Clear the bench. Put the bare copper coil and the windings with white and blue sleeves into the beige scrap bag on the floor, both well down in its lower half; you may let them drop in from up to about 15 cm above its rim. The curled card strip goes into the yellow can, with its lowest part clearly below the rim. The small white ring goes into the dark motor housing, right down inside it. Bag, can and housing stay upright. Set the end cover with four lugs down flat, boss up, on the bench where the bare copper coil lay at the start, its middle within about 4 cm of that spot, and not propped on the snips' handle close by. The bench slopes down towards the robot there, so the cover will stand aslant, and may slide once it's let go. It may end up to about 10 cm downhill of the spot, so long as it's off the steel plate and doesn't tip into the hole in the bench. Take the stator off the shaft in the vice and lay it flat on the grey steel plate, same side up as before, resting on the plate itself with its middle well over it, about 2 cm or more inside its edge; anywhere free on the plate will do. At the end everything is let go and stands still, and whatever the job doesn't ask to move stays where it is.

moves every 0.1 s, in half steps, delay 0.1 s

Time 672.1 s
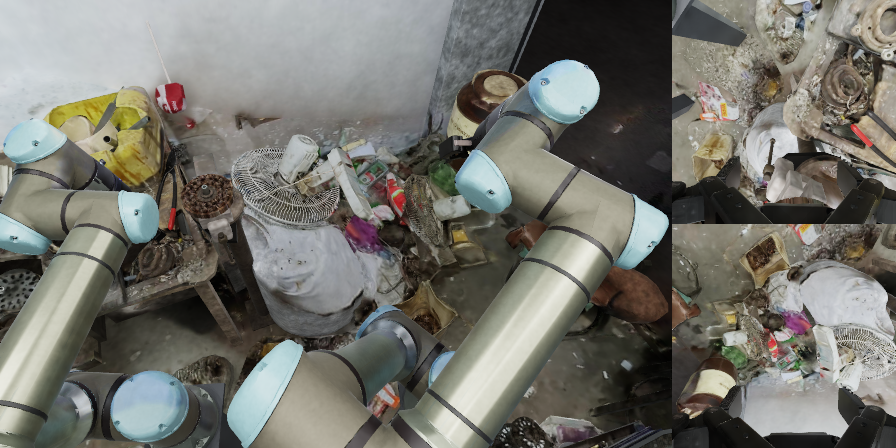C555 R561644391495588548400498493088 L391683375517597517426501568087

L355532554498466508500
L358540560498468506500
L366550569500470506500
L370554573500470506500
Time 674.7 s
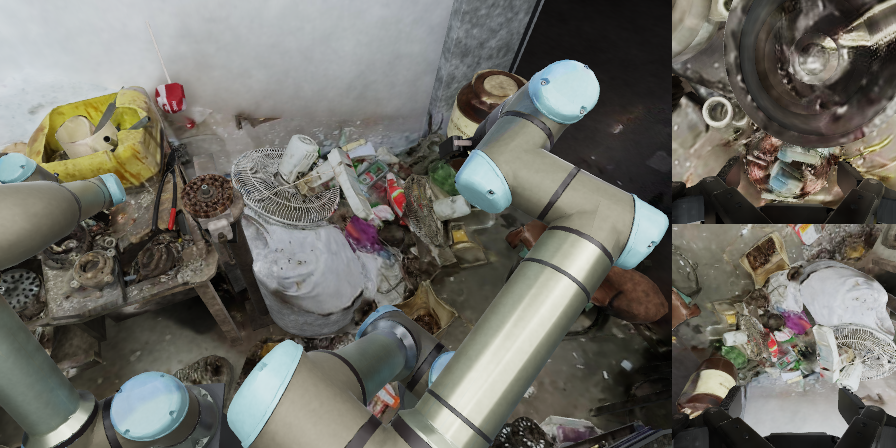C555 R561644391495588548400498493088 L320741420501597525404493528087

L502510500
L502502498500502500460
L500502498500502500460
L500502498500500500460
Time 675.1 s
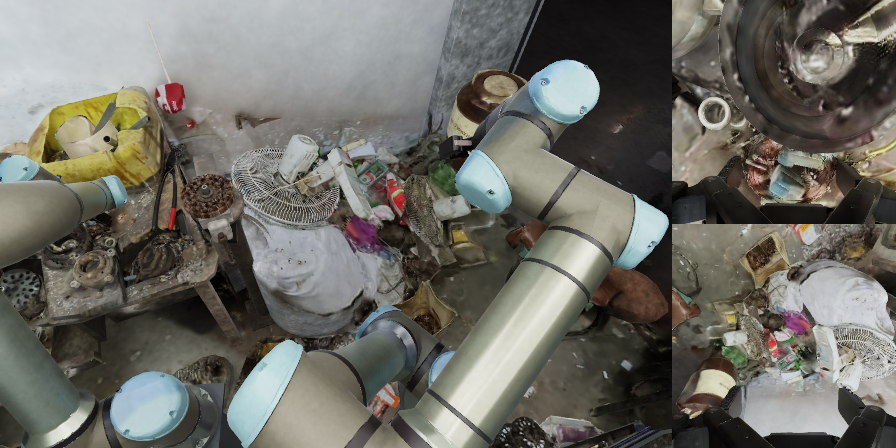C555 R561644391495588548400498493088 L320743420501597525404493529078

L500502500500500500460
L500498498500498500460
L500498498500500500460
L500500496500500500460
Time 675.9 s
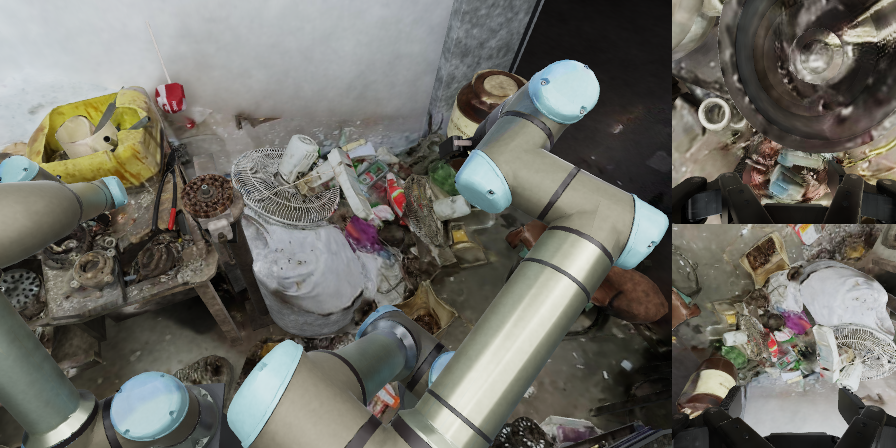C555 R561644391495588548400498493088 L320743420501597525405493529068

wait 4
L504462500
L506424500
L510386503
L512378503
L537380484500506498490
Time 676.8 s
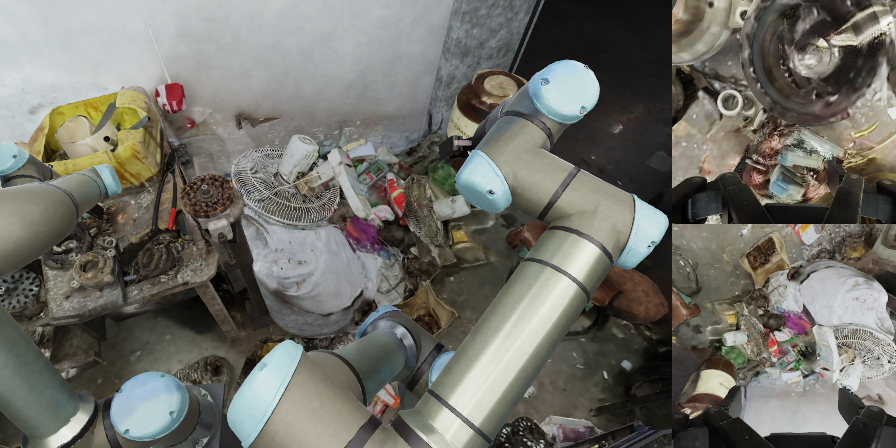C555 R561644391495588548400498493088 L321730420501597525405494529068

L560388463500510498490
L591406439502516496490
L604420426502518496490
L613428418502520496490
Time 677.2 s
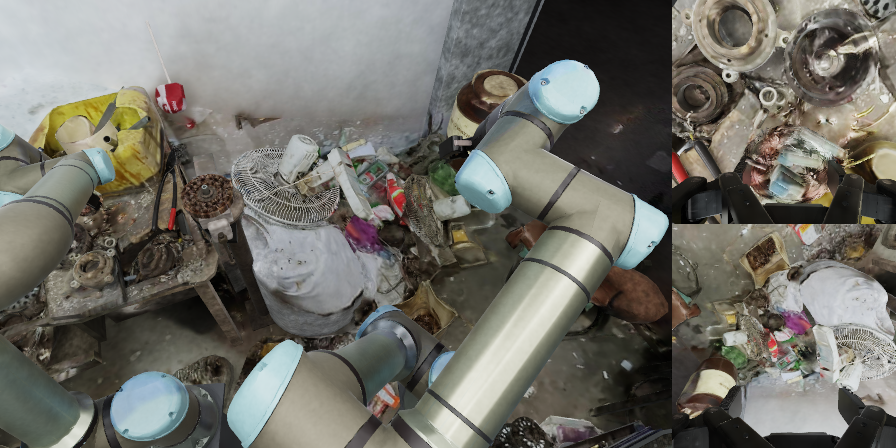C555 R561644391495588548400498493088 L333711412504597525407495535068

L613428418502520496490
L615430418502520496490
L615430418502520496490
L615430420502520496490
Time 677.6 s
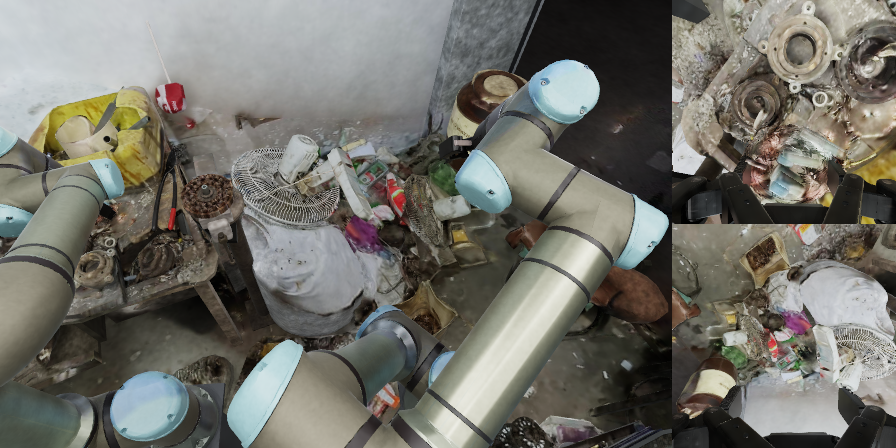C555 R561644391495588548400498493088 L353699397510596525411497546068

L615432420502520496490
L622440425502522494490
L628444429502524494490
L638456439502528492490
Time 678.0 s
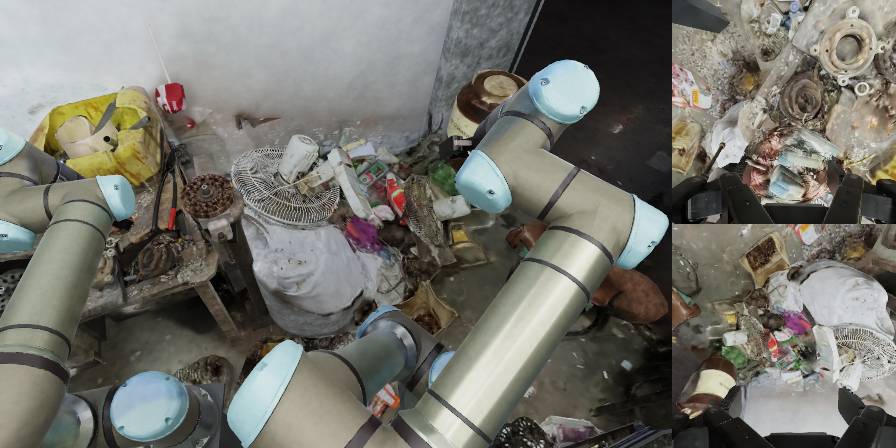C555 R561644391495588548400498493088 L374688383516596524418499558068

L641462448504530494490
L649476458504532492490
L652484466504534492490
L655498478502536492490
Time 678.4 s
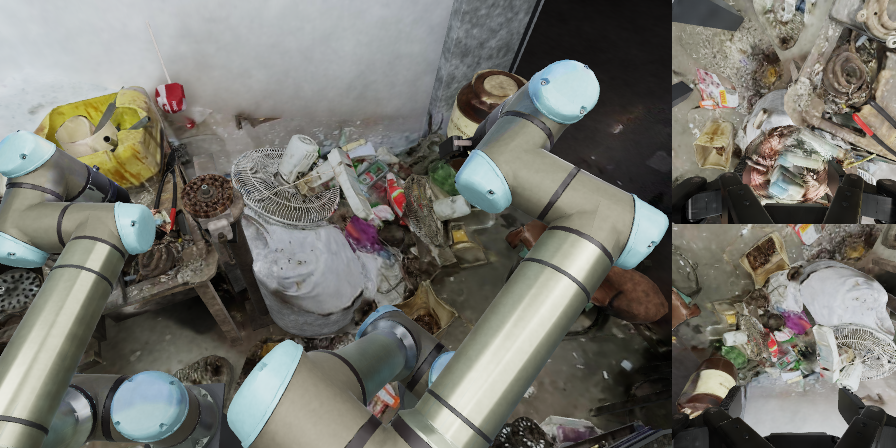C555 R561644391495588548400498493088 L400681374524594522430501572068

L655504486504536492490
L656514497504538492490
L654520500504538492490
L654528504504538492490
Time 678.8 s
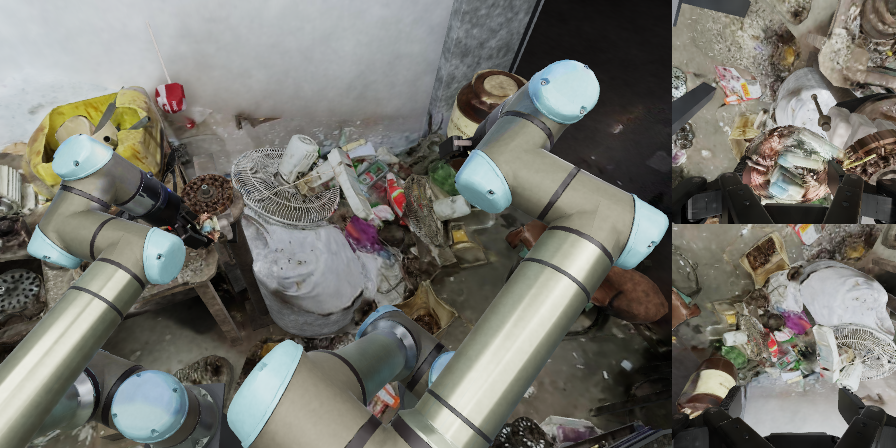C555 R561644391495588548400498493088 L428683372533593518449502586068

L652534504504536492490
L652542506503536490490
L650548508503534490490
L646558508503532490490
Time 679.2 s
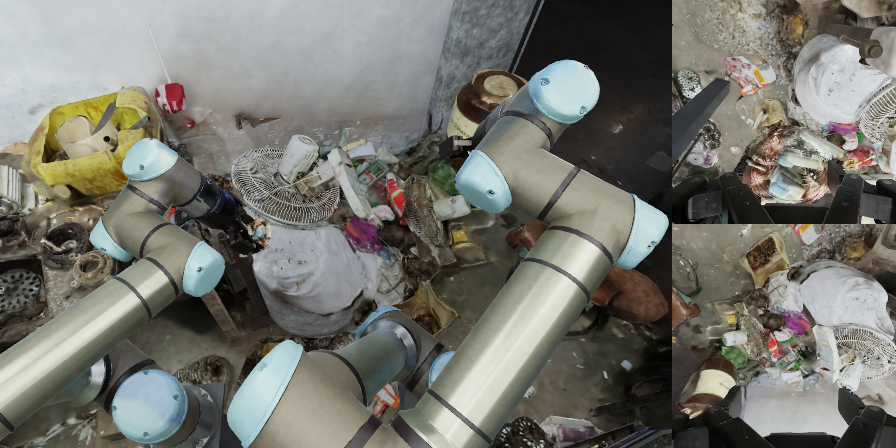C555 R561644391495588548400498493088 L455689373542590511470502595068

L642564508503532490490
L638574508501530490490
L634578509501528490490
L630586509501524490490
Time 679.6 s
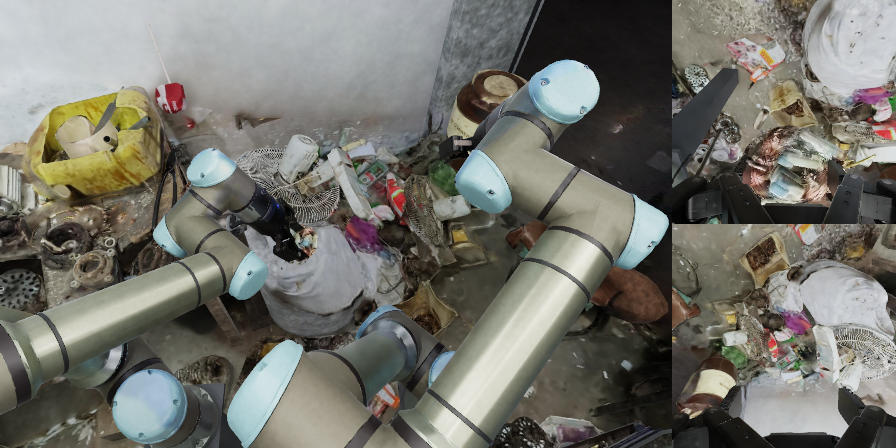C555 R561644391495588548400498493088 L480701374549587504489502599068

L626590509501522490490
L622598511501520488490
L618602510501520488490
L612608512499518488490
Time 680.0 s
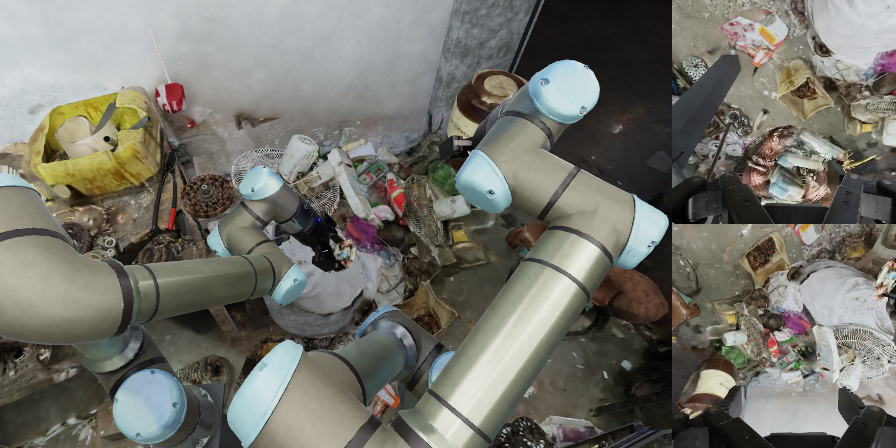C555 R561644391495588548400498493088 L502718376554584497503502600068

L610610510499516490490
L608612512499516490490
L608614510499516490490
L606614512499516488490
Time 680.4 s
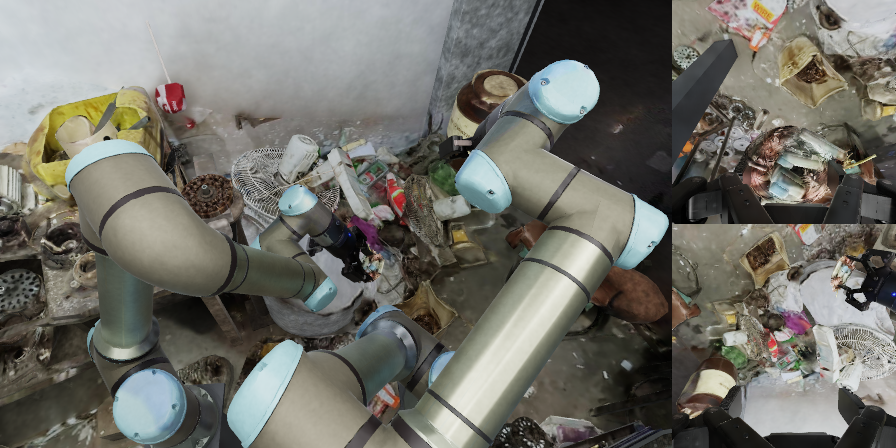C555 R561644391495588548400498493088 L522738378559580490513502599068

L606614510499514488490
L606612512499516488490
L608614510499516490490
L606614512499516490490
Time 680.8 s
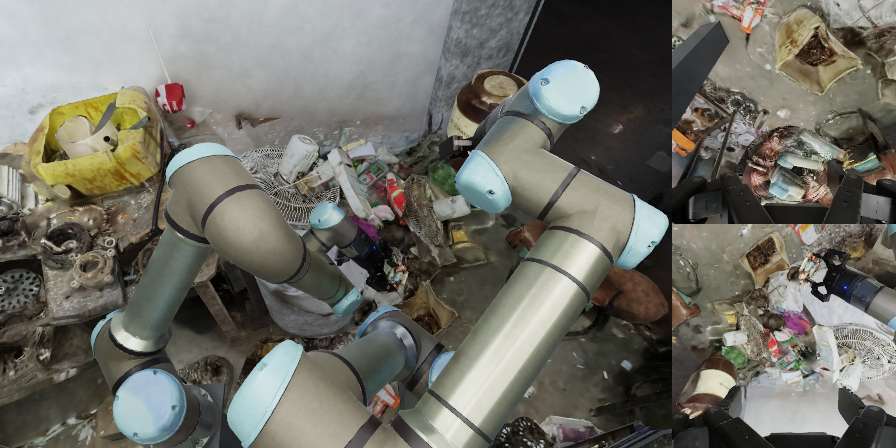C555 R561644391495588548400498493088 L541758380563576484522502597068

L606614510499514490490
L602614512497514490490
L600614511499514490490
L589616515499514490490
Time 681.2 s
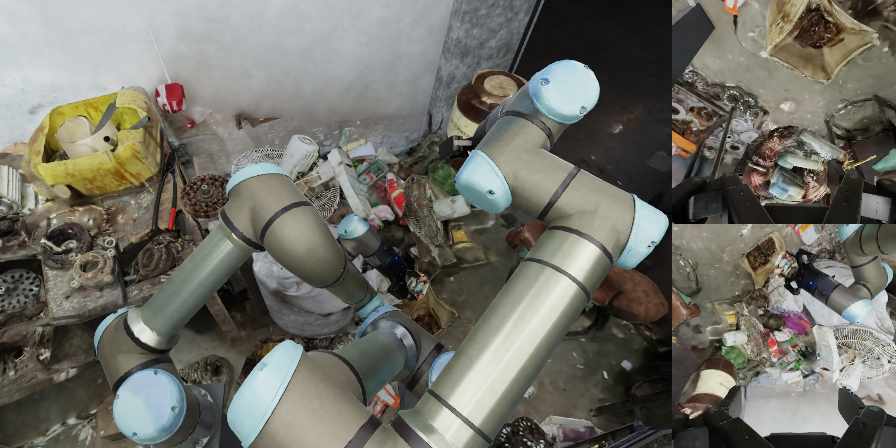C555 R561644391495588548400498493088 L559779383566571477531502595068

L583616519498512492490
L571618524498510494490
L563618525498508494490
L546618531500506496490
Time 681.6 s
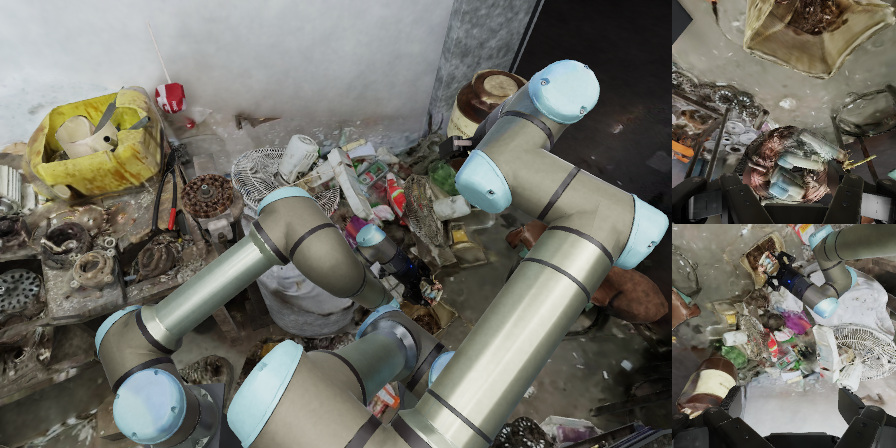C555 R561644391495588548400498493088 L574800386568568472538501593068

L536616534
L526614541
L522614541
L514594533
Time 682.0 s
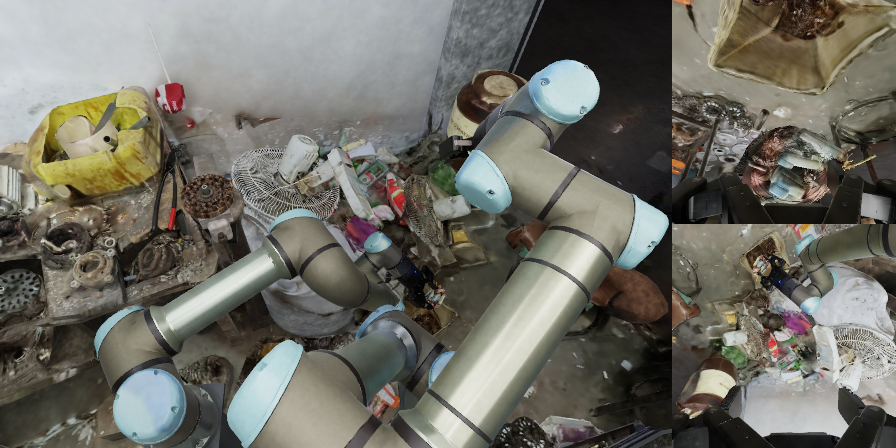C555 R561644391495588548400498493088 L581820393568567471539500592068

L511572525
L505538512
L502518506
L500502498500500500519
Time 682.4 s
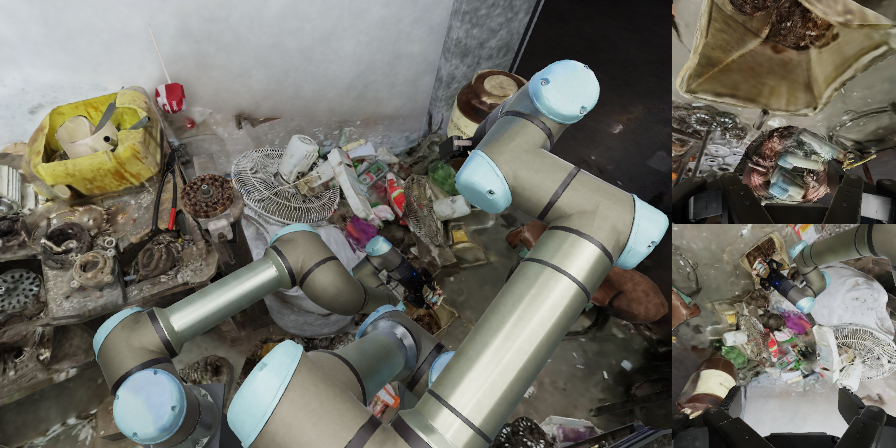C555 R561644391495588548400498493088 L582832397568567471539500592068

L500500500500500500519
L500500500500500500519
L500500500500500500513
hold
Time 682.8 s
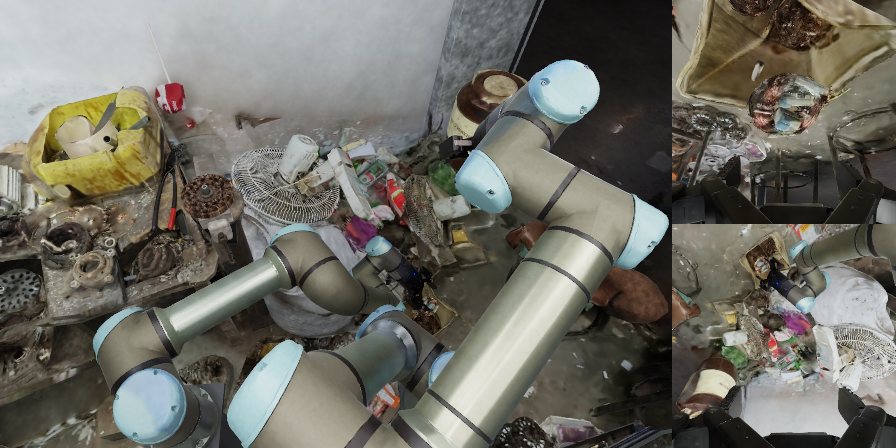C555 R561644391495588548400498493088 L582832397568567471539500592087

hold
hold
hold
hold
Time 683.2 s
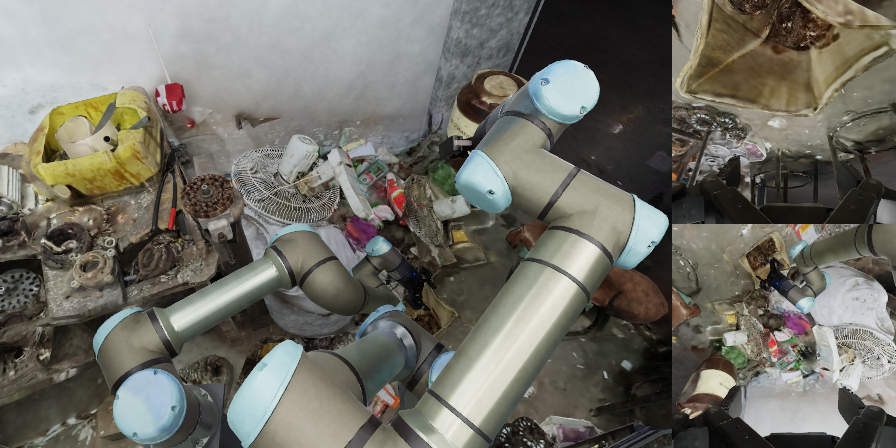C555 R561644391495588548400498493088 L582832397568567471539500592087

hold
hold
hold
hold
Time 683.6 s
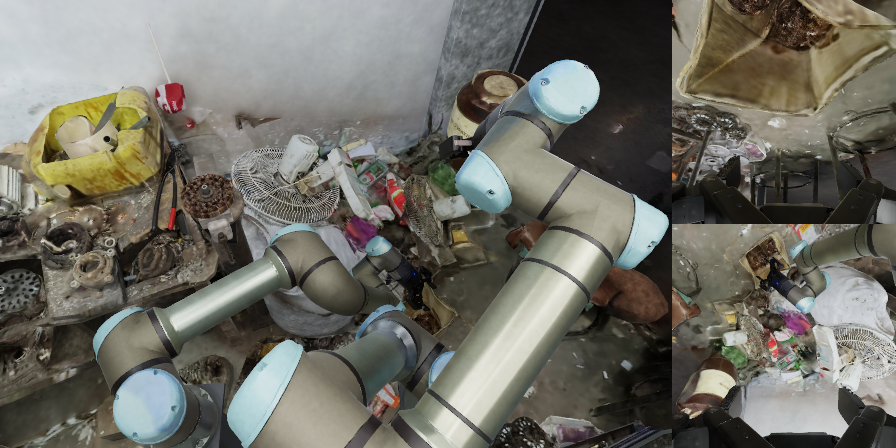C555 R561644391495588548400498493088 L582832397568567471539500592087

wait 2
L493462484
L486422469
L472376454
L466360454
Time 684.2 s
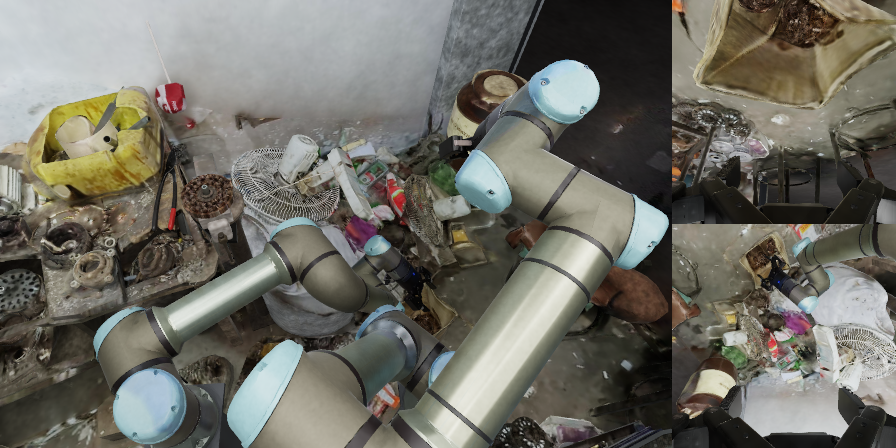C555 R561644391495588548400498493088 L580824394568567470539501592087

L450354455500496502500
L444356461502494504500
L432360468502492506500
L423364472502492506500
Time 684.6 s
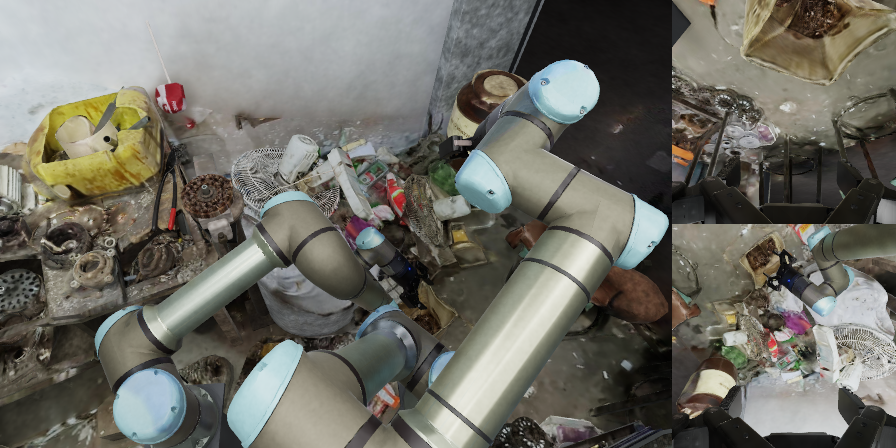C555 R561644391495588548400498493088 L571799386567569472537501593087

L413368479502490508500
L405372485504488508500
L400376489503488510500
L398380490503488510500
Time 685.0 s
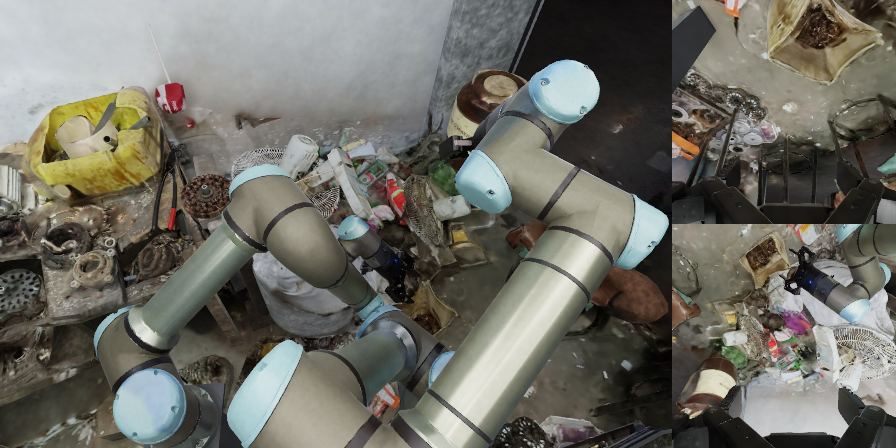C555 R561644391495588548400498493088 L555776381565572477531502595087

L398380492501488510500
L396380490503488510500
L396380490501488510500
L394380488503488510500
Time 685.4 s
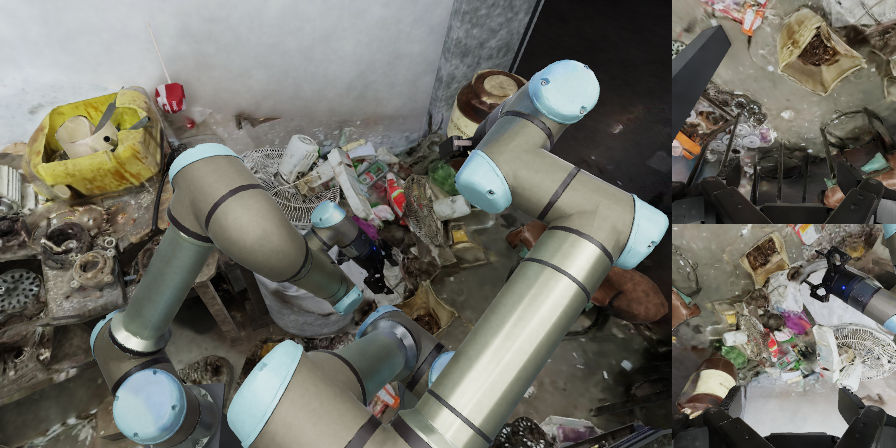C555 R561644391495588548400498493088 L536755379562577483524502597087

L394380490501486510500
L394380490503488510500
L394382490501488510500
L394382490503488510500
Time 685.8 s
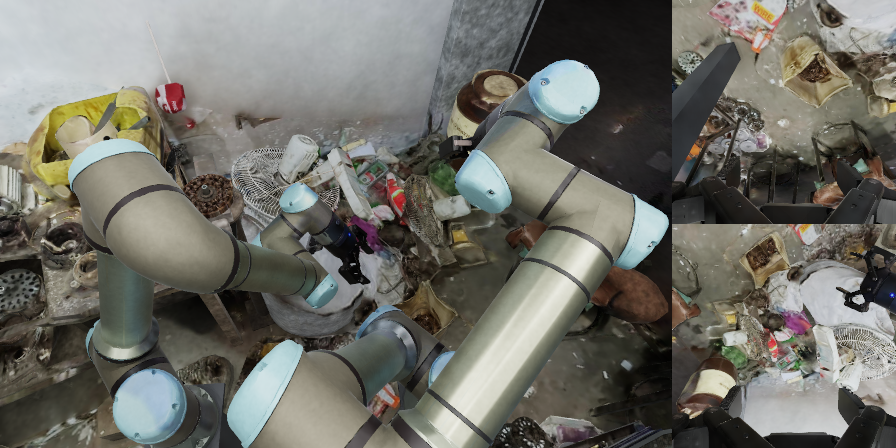C555 R561644391495588548400498493088 L517734377557581489516502599087

L390386488503486510500
L386390490503486512500
L380398489501488512500
L376402491501488512500
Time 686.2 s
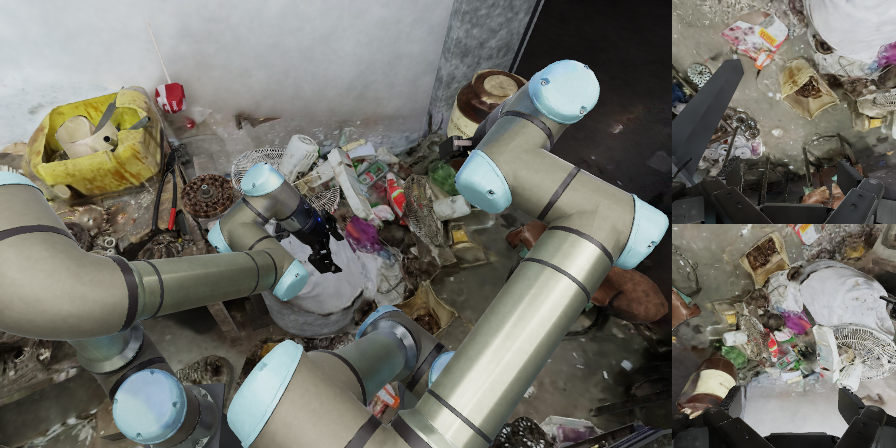C555 R561644391495588548400498493088 L497714375552585495508502600087

L370410491501488512492
L366416491501488512492
L360424490501488512488
L358428492501488512500
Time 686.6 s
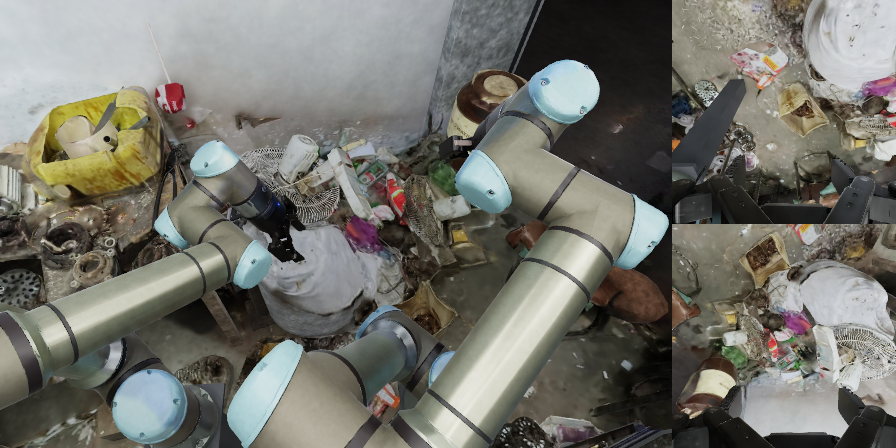C555 R561644391495588548400498493088 L474698373546589498500502600079

L354438492501488514489
L352444494499488514494
L348456494499488514487
L346462496499488512493
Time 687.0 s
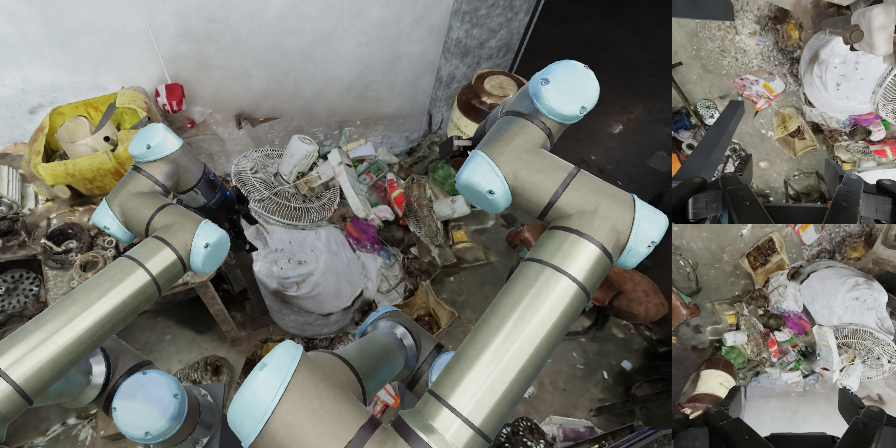C555 R561644391495588548400498493088 L447687372538593502492501600068

L344472495499488514486
L342476497499486514493
L342488503499482514487
L341494509499480514493
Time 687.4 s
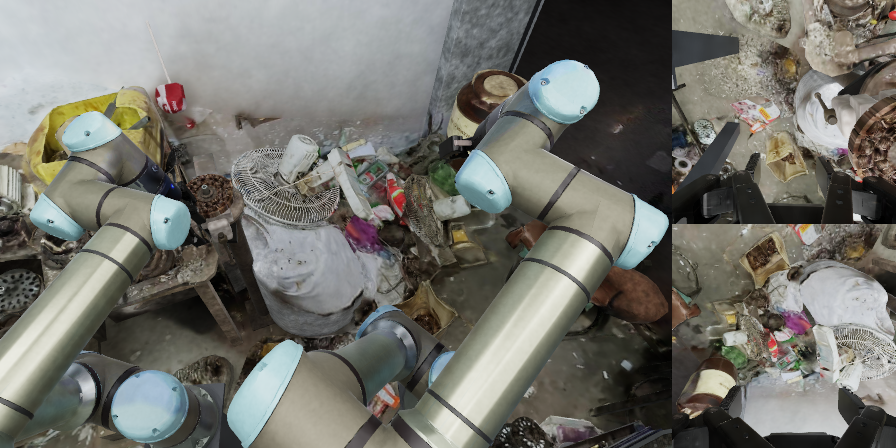C555 R561644391495588548400498493088 L419683371529595504484501599054

L343508517497474516488
L345516522497470518495
L350534532497462518492
L354544540497458518500
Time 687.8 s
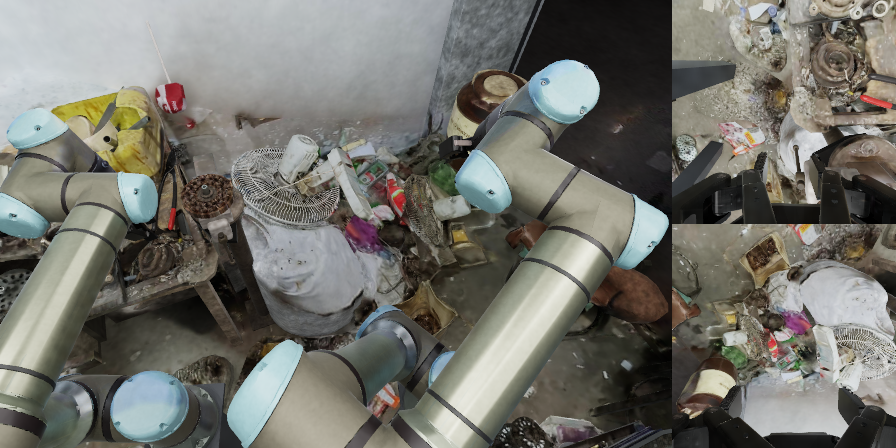C555 R561644391495588548400498493088 L391684374519598506468500595042

L365564551497450518500
L373574557497446518500
L384588564497444518500
L388594566497442516500
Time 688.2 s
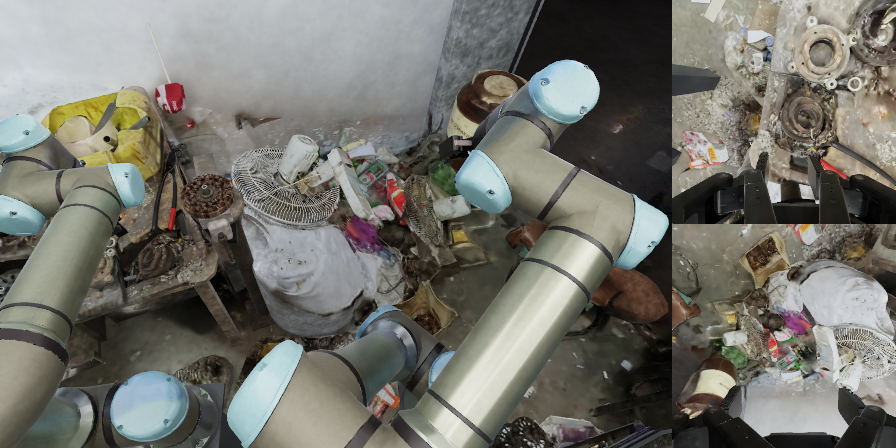C555 R561644391495588548400498493088 L367696384505599509440496580039

L394594566499444516500
L396592564499446516500
L403590559497462512500
L409588555498472508500
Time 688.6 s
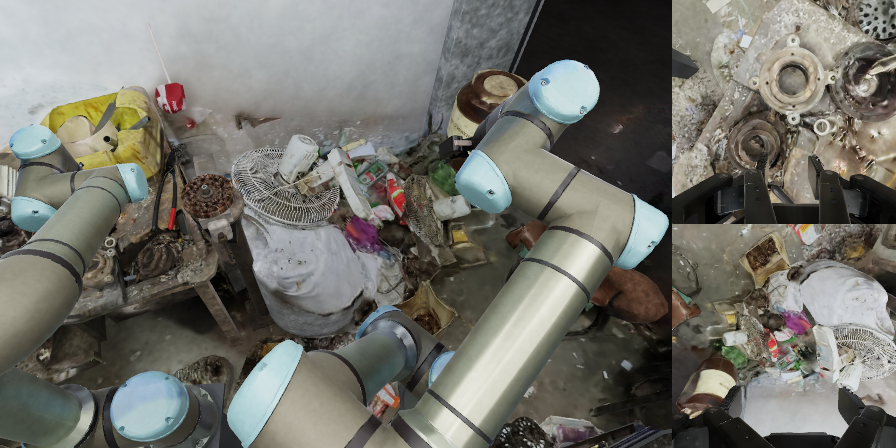C555 R561644391495588548400498493088 L348713395493599507418490556039

L428570540500488504500
L446554531500494502500
L473526515
L490512507
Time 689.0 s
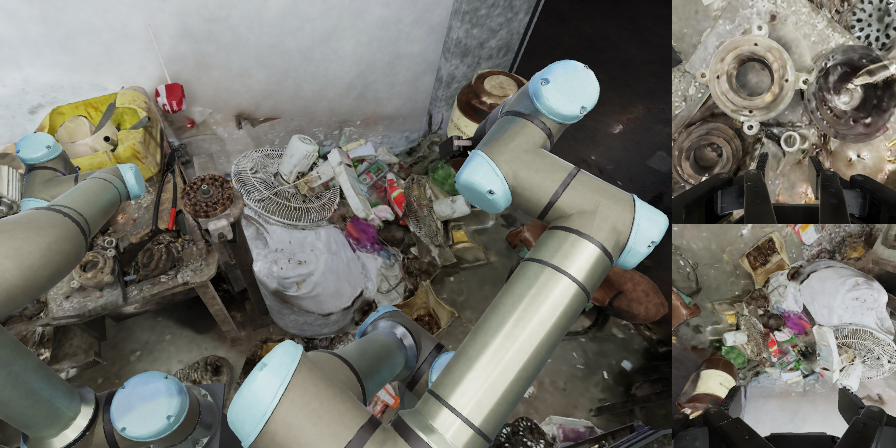C555 R561644391495588548400498493088 L335725402489599506413488548039

hold
hold
L498530502
L496562504
L494584504
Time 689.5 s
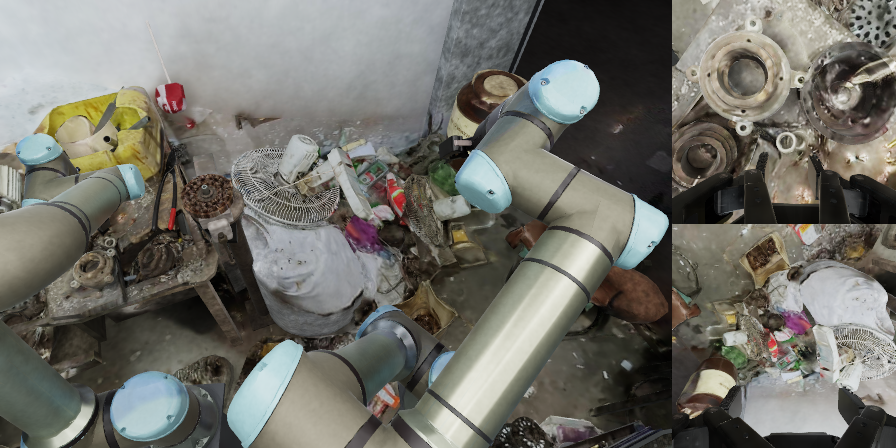C555 R561644391495588548400498493088 L334728403489599506413488548039

L492580502
L492568502
L494562502
L496544502
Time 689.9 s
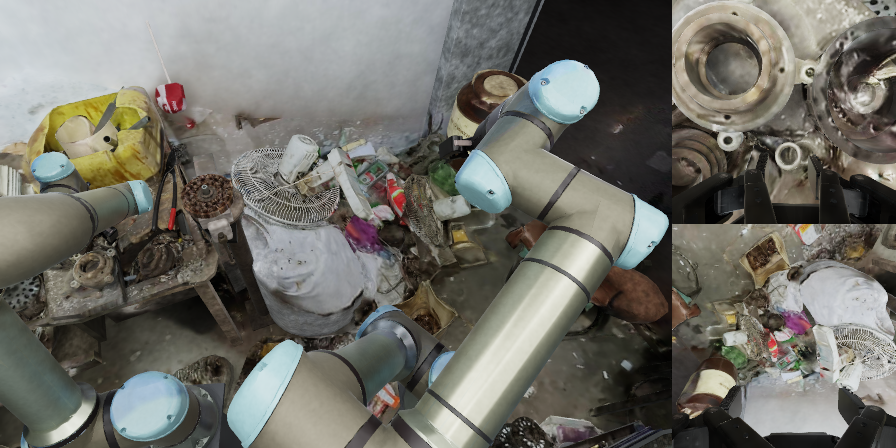C555 R561644391495588548400498493088 L333741404489599506413488548039

L496534500
L498516498
L500508498
L500502498500500500461
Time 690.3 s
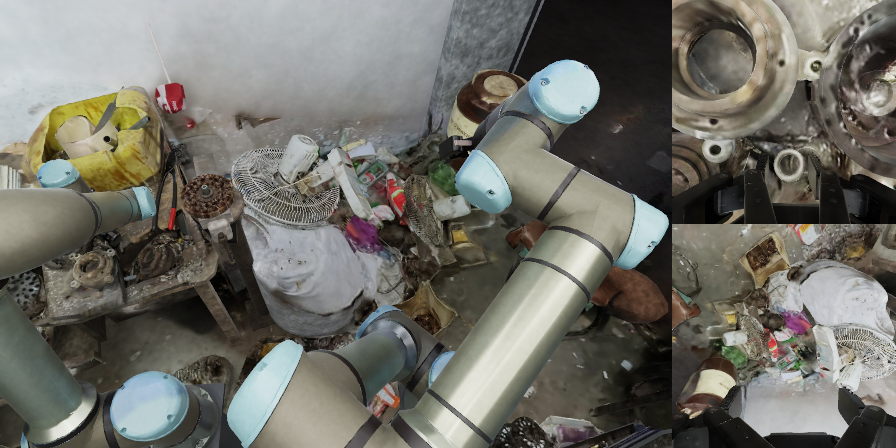C555 R561644391495588548400498493088 L333747404490599506413488548039

L500500500500500500461
L500500500500500500463
L500500500500500500471
L500500500500500500471
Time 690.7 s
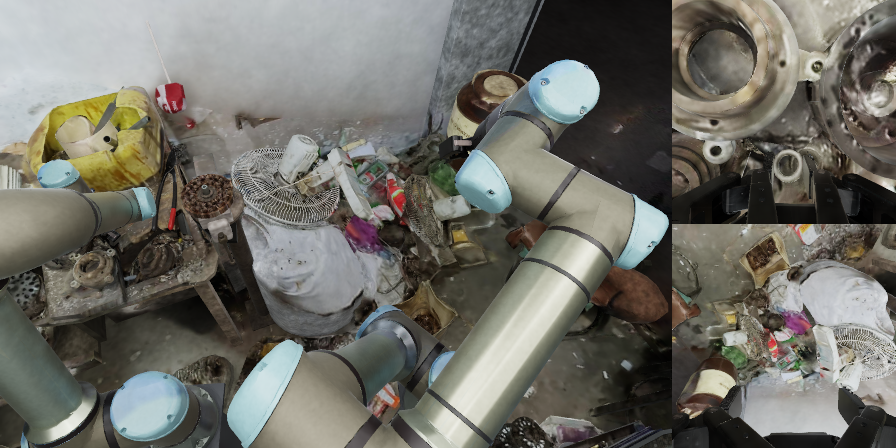C555 R561644391495588548400498493088 L333747404489599506413488548029

L500500500500500500471
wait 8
L502472498
L504442496
L504414496
L500408498
L474414493500504500490
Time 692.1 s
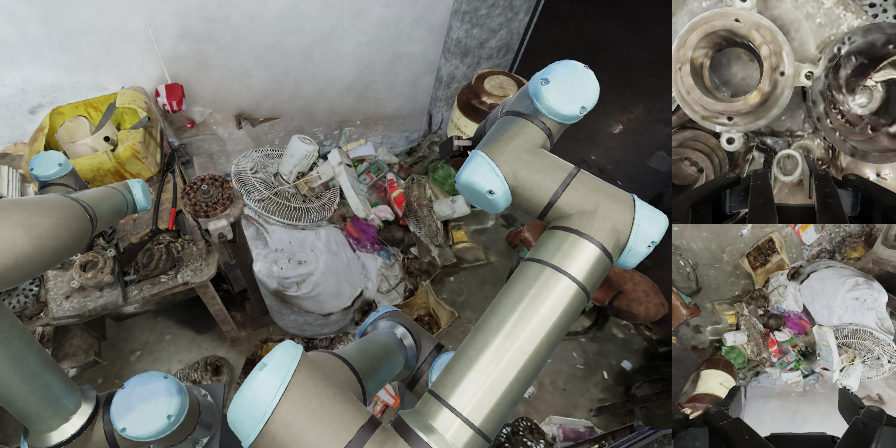C555 R561644391495588548400498493088 L333737403490599505413488549029

L449422489498508498490
L421452482496528494490
L413474481492544492490
L411498479491556489490
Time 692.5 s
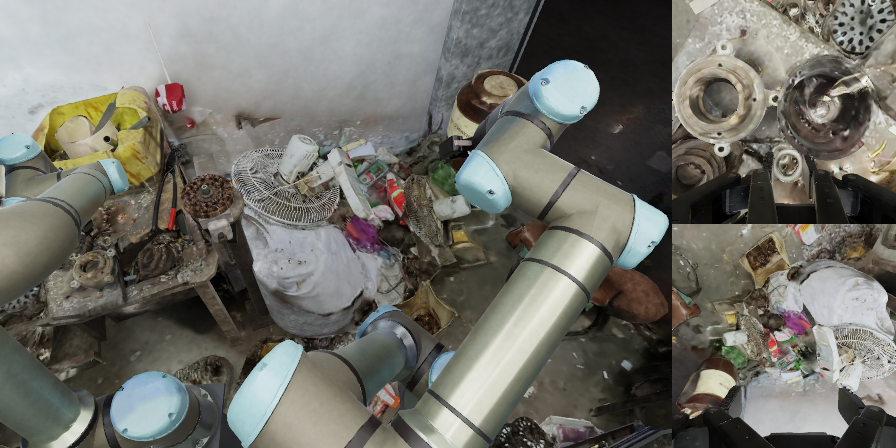C555 R561644391495588548400498493088 L324725401492600505419491557029

L417502481489554489490
L437506487493542490490
L453504489494530494490
L478504495498514496490
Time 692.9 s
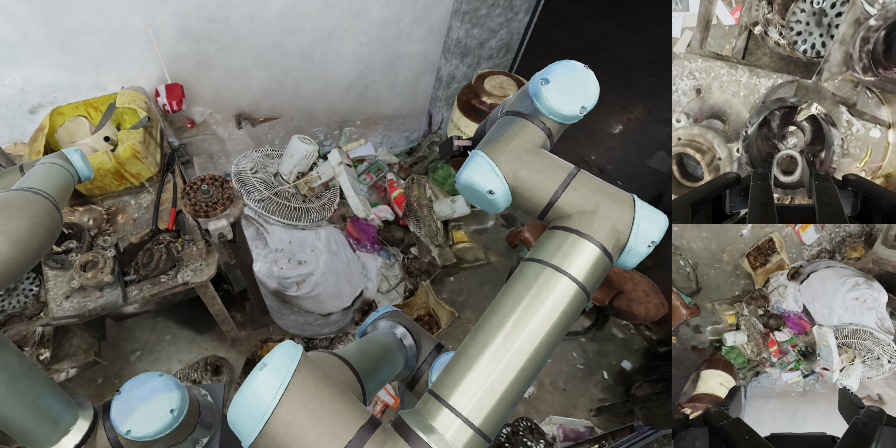C555 R561644391495588548400498493088 L310725398499600501439499580029

L490502497498506500490
hold
hold
hold
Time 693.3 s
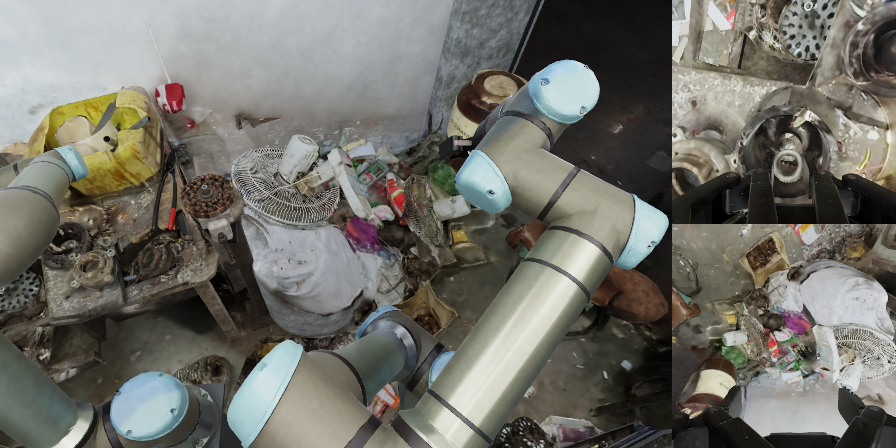C555 R561644391495588548400498493088 L308725397500600500443500582029

hold
L500526500
L500550500
L500568500
L500568498
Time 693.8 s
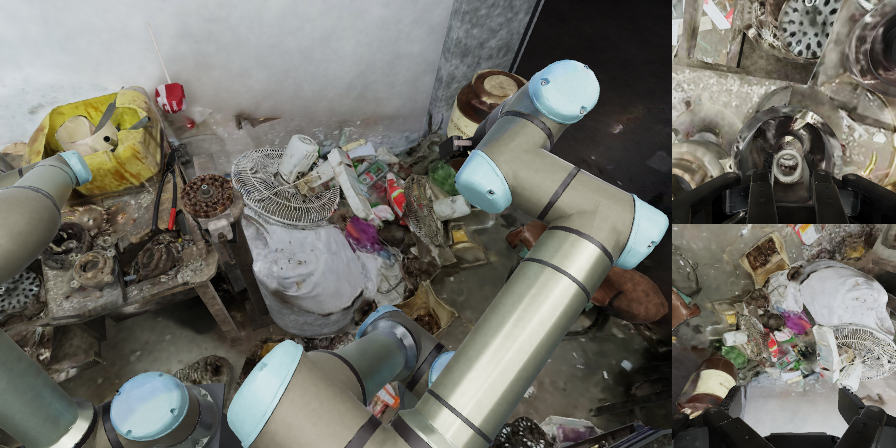C555 R561644391495588548400498493088 L308730397500600500443500582029

L500554498
L500540498
L500520500
L500510500
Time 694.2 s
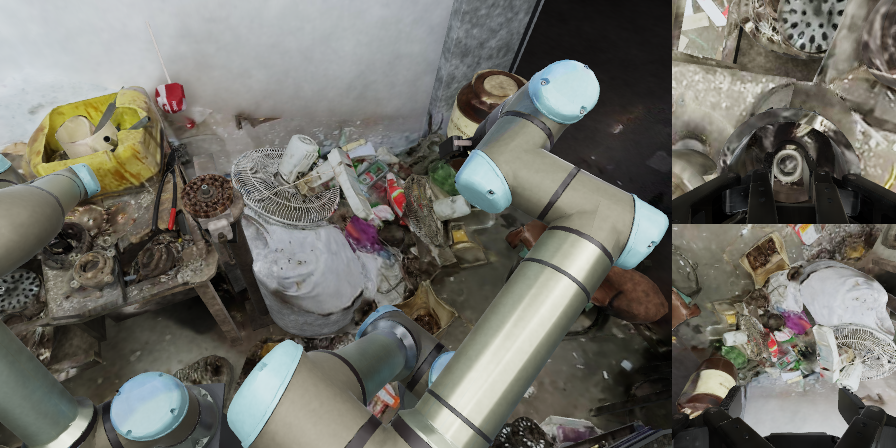C555 R561644391495588548400498493088 L308739397500600500443500582029

L500502500500500500514
L500500500500500500509
L500500500500500500509
hold
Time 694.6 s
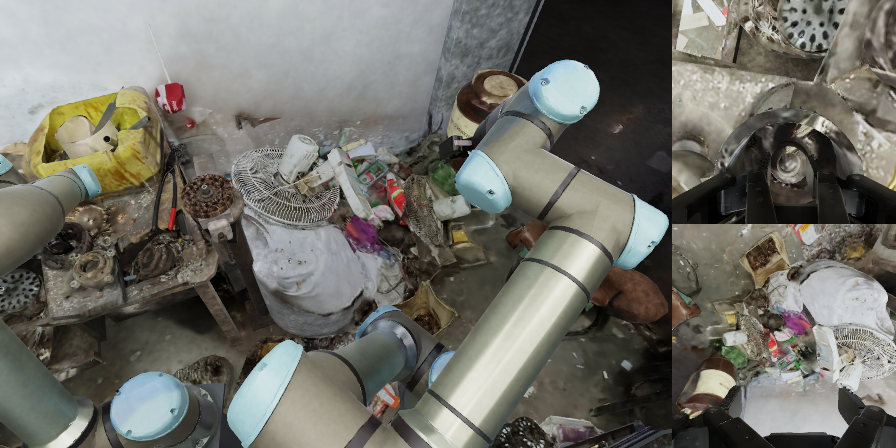C555 R561644391495588548400498493088 L308740397500600500443500582037

hold
hold
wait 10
L500464500
L500428500
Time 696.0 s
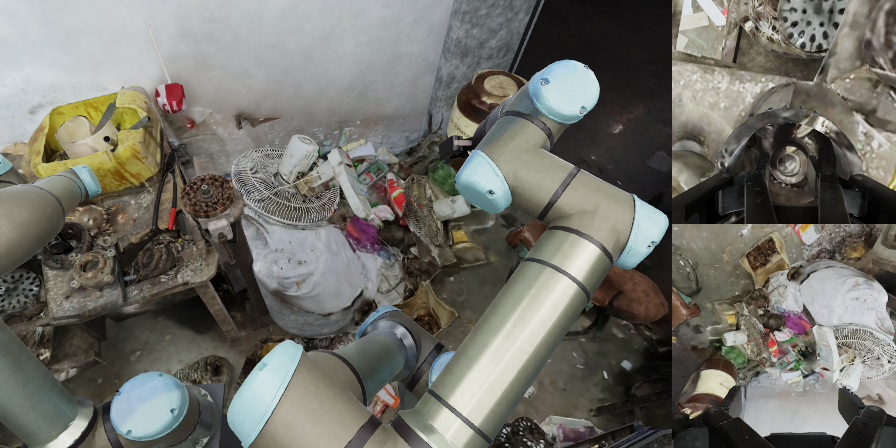C555 R561644391495588548400498493088 L308740397500600500443500582038

L502390496
L504382492
L532400472502480500512
L557424455504460500512
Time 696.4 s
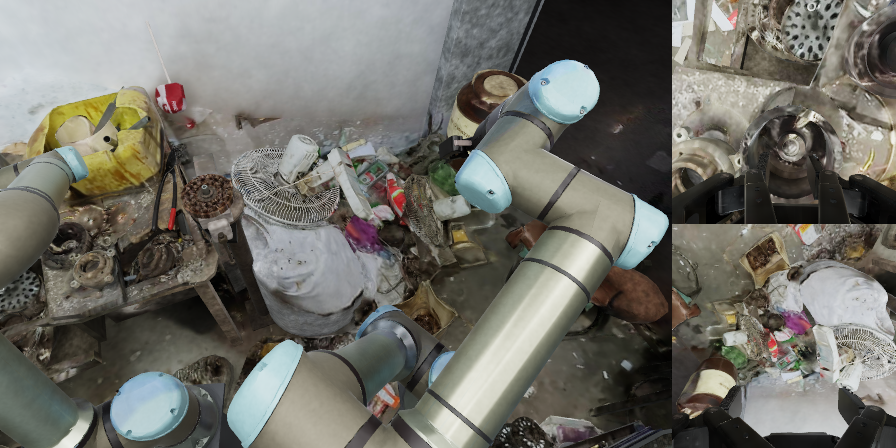C555 R561644391495588548400498493088 L309722396500600499442500582038

L579464440504440500527
L583486442506434502516
L583502444506432502529
L583502444506432502516
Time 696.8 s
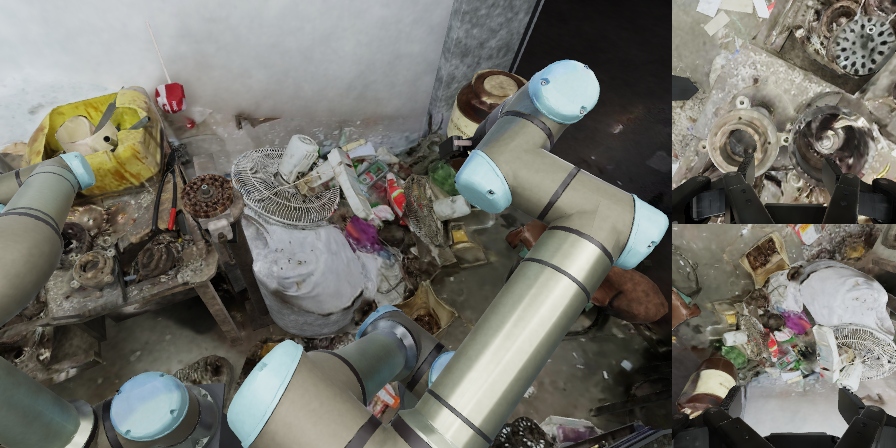C555 R561644391495588548400498493088 L323716386499600502417498556066

L565500455504448502520
L550498467502460502508
L523498485502482500507
L510498495502492500500
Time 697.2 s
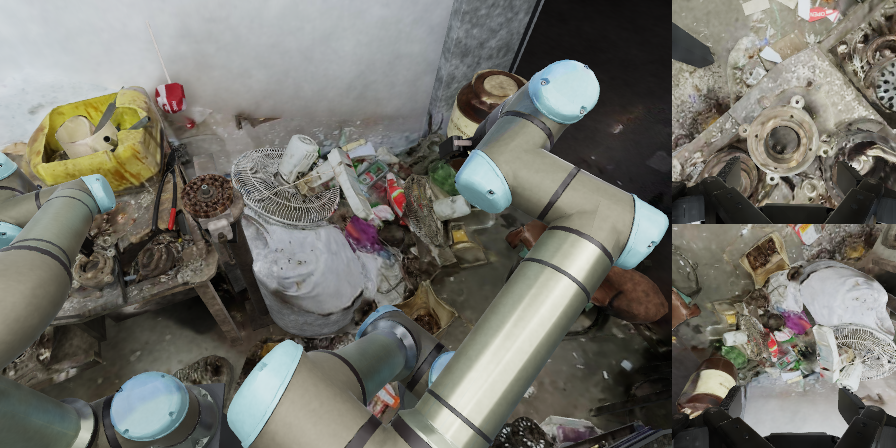C555 R561644391495588548400498493088 L334717379497600503404496528087

hold
hold
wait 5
L498526500
L498554498
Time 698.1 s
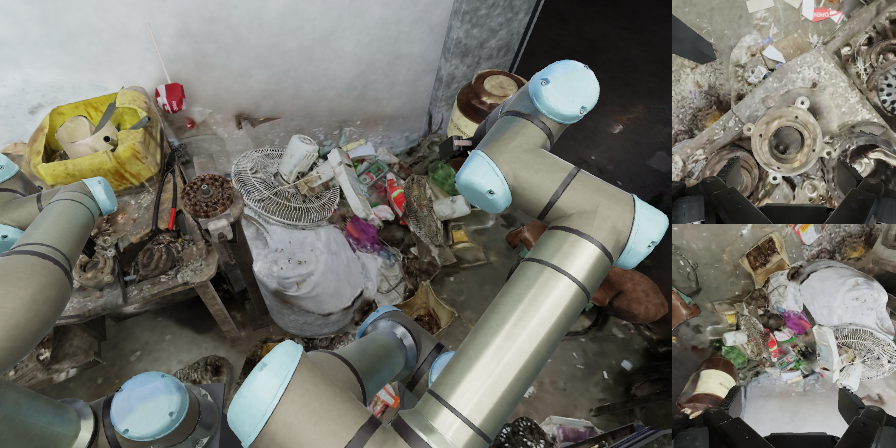C555 R561644391495588548400498493088 L334717378497600504404496526087

L498572498
L498568500
L498560502
L498556500
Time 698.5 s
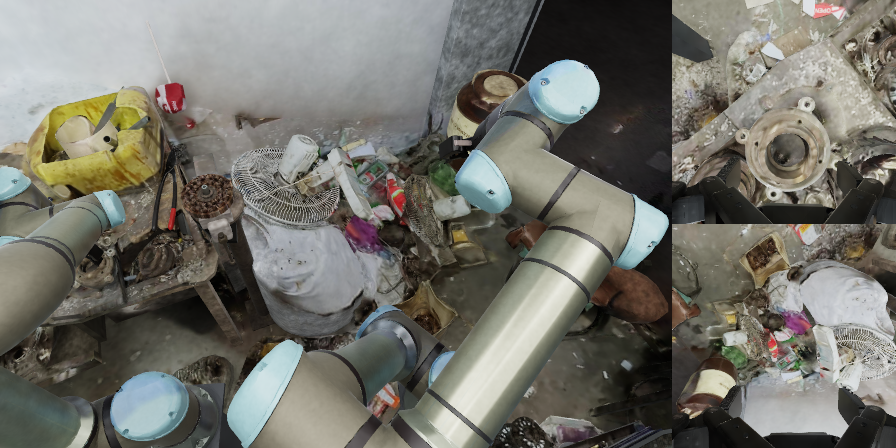C555 R561644391495588548400498493088 L334727379497600504404496526087

L498542500
L498530500
L500514500
L500508498
